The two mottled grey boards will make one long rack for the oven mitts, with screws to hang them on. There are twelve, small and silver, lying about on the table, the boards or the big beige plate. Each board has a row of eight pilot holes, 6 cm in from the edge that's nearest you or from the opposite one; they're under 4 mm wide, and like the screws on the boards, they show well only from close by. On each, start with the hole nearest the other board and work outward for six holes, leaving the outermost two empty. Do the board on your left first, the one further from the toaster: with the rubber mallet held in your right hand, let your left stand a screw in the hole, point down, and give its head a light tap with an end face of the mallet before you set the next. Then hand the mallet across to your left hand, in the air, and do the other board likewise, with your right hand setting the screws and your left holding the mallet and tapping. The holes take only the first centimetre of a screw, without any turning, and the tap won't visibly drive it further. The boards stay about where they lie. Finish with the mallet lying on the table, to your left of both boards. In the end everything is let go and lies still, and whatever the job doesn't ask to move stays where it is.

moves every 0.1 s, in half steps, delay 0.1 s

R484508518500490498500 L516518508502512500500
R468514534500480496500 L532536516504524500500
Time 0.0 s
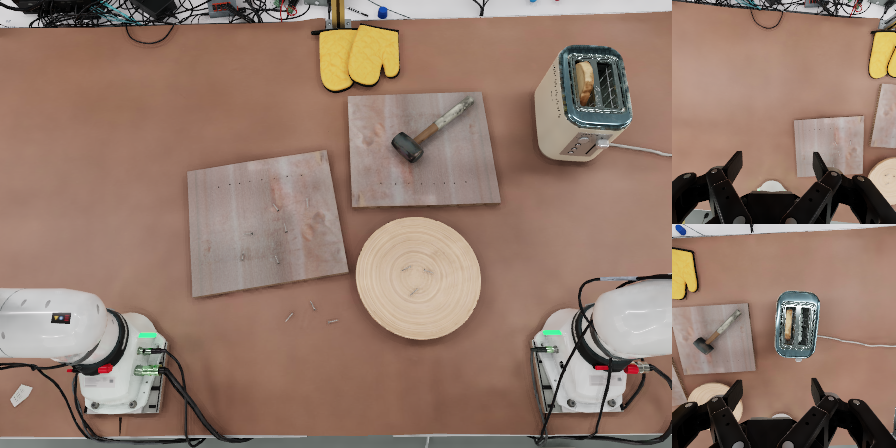C569 R636644412502600493600498499089e630592301 L373631403500600500600500508090e367590288

R435528565502460492495 L562570529506544500493
R413538591502444488495 L586598537508560500493
R395550609504428484491 L606620539510574498488
R387560619506418480495 L614632537512582498494
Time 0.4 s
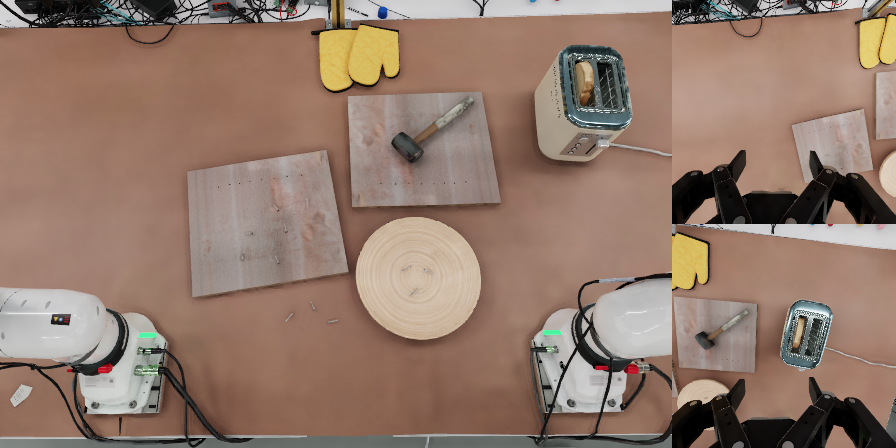C569 R624649421505600496598496522084e627595306 L383642408501600503599500483082e368590289

R381570617510410480491 L618636531514588494489
R379574609514406482495 L620636525514590492494
R377582589518400484490 L620636515514594488490
R379584571520398486495 L620634509514596484495
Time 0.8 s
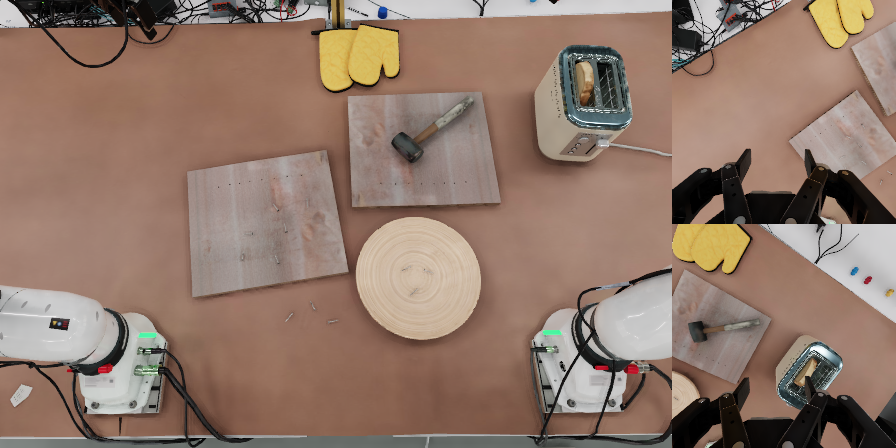C569 R604662437512599506577487563074e621599315 L401663414506599509581501441071e370590291

R384594541522396490490 L622634499514598480490
R388604517524394492495 L620632493514600478495
R396612487524396496490 L620630483512600474490
R404616463524396500495 L618626477512602472500
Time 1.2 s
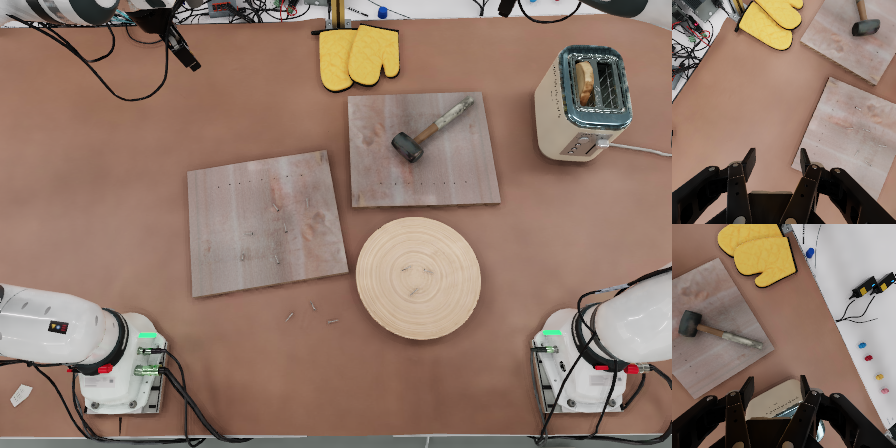C569 R583679446505597524534476591064e618600317 L420683414520598508542499409062e372592296

R413616431524400504490 L616622467508600470491
R417614411520402510495 L614620461506600468500
R429610391516408514491 L612614451502600466493
R439608383514414516500 L611610445498598464500
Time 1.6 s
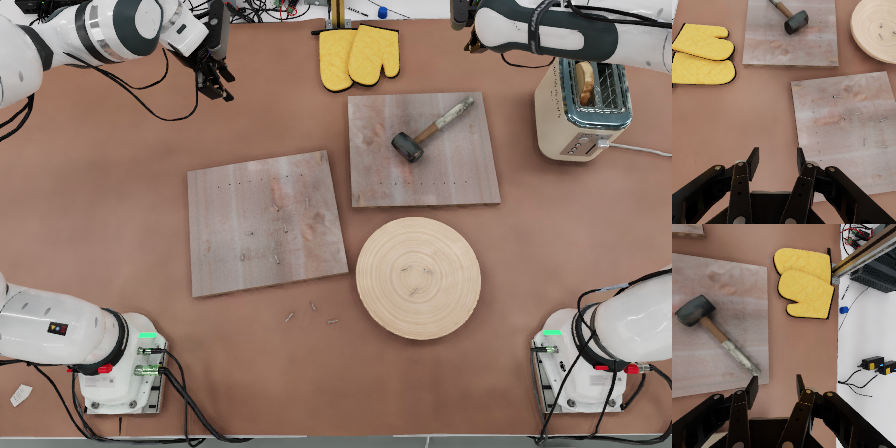C569 R566699438485594532486466593054e618599314 L436702407536593494490498401052e375595305

R449600382512422516493 L605602437492596462493
R457596384512428516500 L603594433486594462500
R465584390508438514494 L597582429480592462494
R471574400508446514500 L595576427476588464500
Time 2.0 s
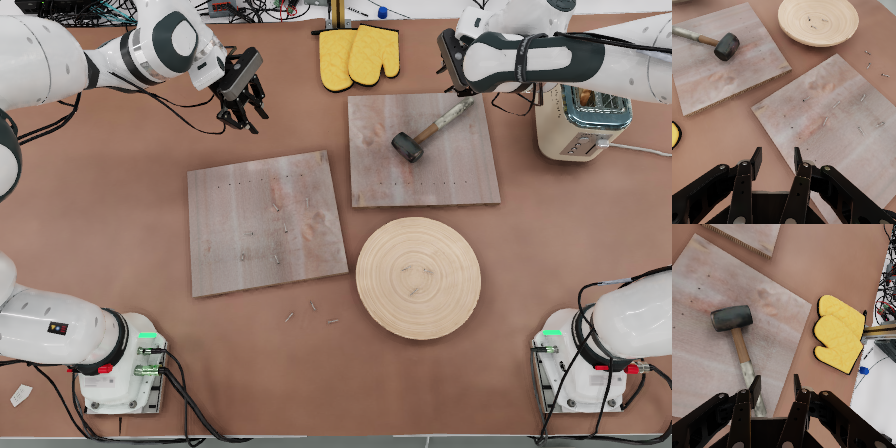C569 R557716421464590525456460580047e619598313 L450719394541586469444497417046e379603318

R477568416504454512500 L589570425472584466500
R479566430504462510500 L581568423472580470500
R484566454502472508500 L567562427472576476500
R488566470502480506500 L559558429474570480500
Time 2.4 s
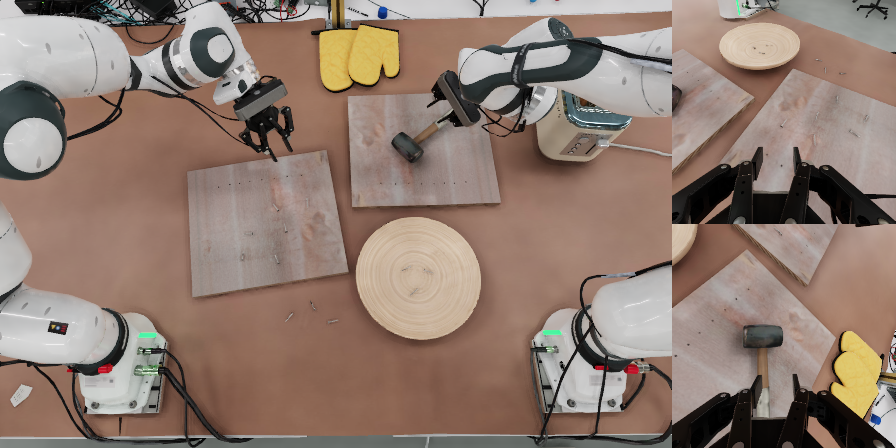C569 R553727408454587517442456568044e620599315 L462730379535573441415498447043e383615332

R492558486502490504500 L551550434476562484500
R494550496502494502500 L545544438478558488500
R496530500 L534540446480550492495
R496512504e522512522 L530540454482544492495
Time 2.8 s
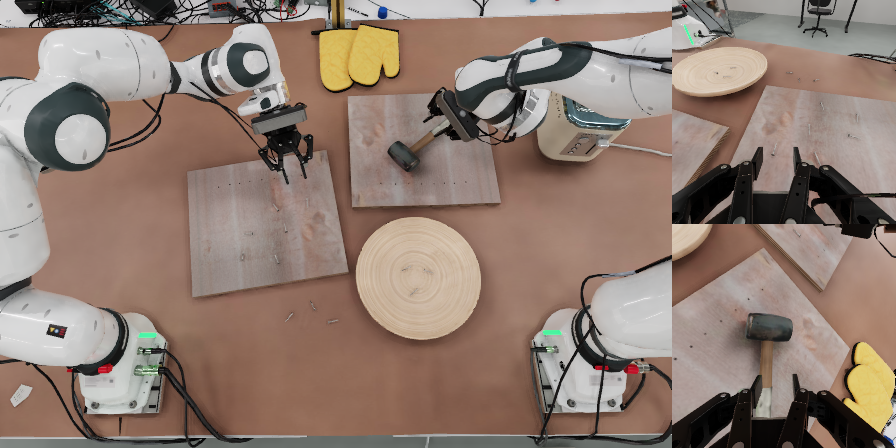C569 R553736406453587515439456566044e622601320 L468737367520563425404498473043e389629341

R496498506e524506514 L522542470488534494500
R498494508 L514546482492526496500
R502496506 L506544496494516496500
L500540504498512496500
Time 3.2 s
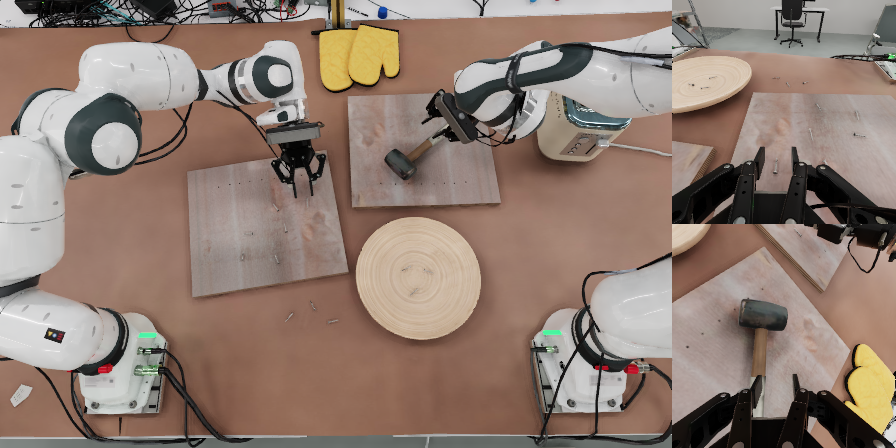C569 R553735407452586515439454565044e623603322 L472745362511558419401499486038e395639344

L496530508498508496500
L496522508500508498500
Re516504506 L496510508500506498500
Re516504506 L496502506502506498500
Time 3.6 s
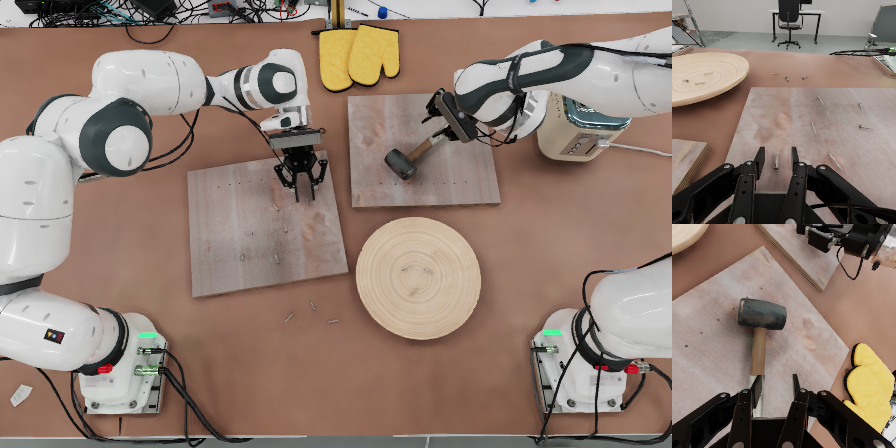C569 R552735407452586516439455565044e625603322 L472749362511557418401499486038e396643346

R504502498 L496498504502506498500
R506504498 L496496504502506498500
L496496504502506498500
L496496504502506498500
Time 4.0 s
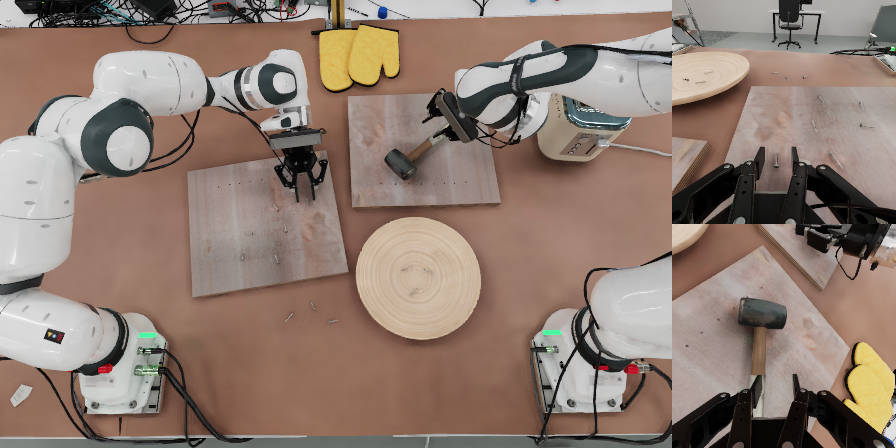C569 R553736407452586515439455565044e626603323 L472749362511557418401500487038e396644346

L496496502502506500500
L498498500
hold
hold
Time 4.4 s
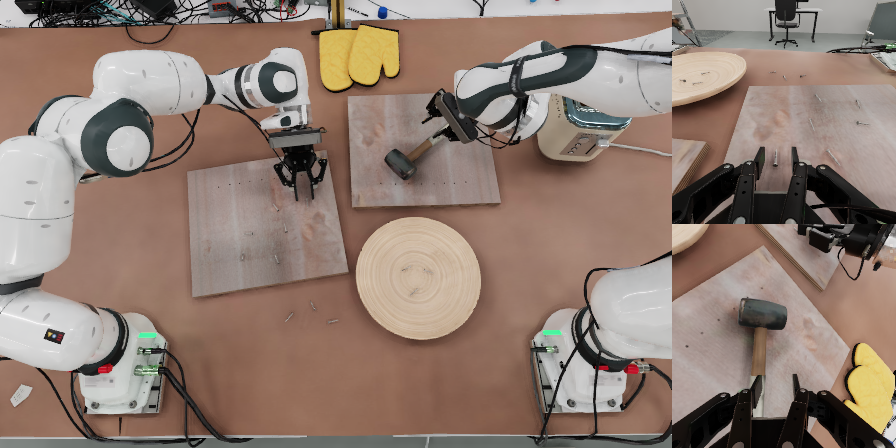C569 R552735407452586515439455565044e626603323 L472749363509558419401500489038e396644346

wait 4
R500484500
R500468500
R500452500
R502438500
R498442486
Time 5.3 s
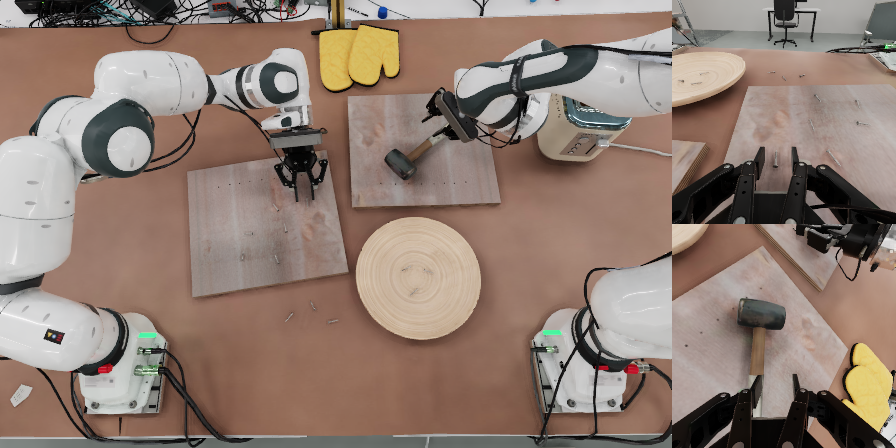C569 R552733407452586516439454564044e626602321 L472749362508557419401500489038e396644346

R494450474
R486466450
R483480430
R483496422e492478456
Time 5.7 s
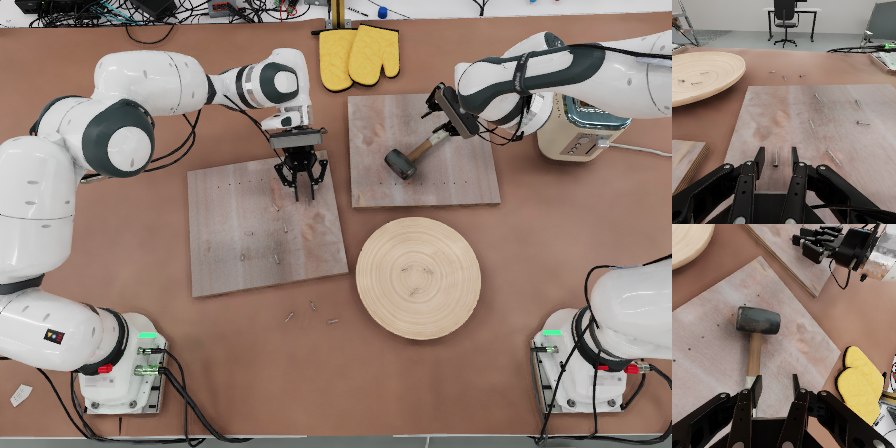C569 R550728403452586515438454564044e625599317 L472749363509558419401500489038e396644346

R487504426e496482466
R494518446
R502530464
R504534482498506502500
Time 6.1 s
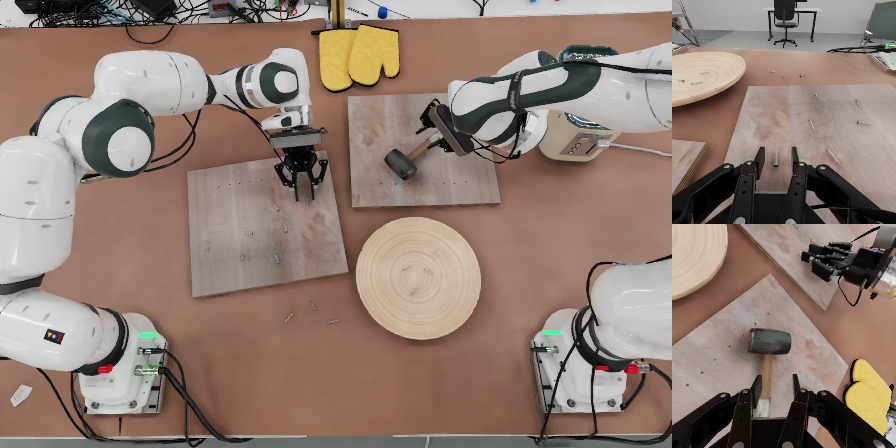C569 R548731394453587515437455563044e625598315 L472749363509558419401500489038e396644346

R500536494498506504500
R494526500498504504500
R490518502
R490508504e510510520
